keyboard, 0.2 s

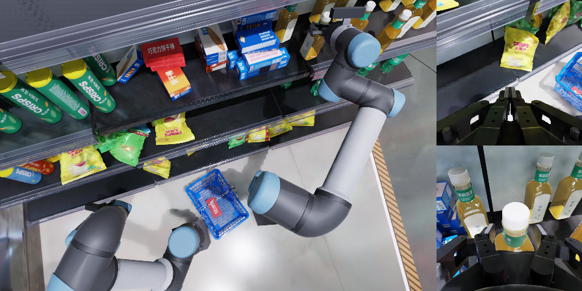R 368 673 677, -4 53 85, 100 0 5, 55. L -531 1265 125, 13 78 61, 98 0 -21, 1. Camera 1894, 0 95 32, 100 0 0

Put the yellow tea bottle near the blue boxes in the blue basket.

R> x4 L> x1
